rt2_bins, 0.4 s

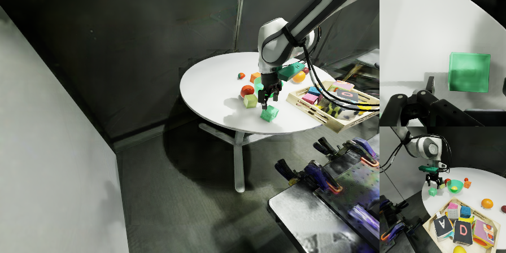R 516 -34 70, -28 -8 -96, -23 97 -2, 88. Camera 130 531 549, 66 -24 -71, -42 -90 -8

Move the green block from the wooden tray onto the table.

0 133 130 158 128 128 129 0
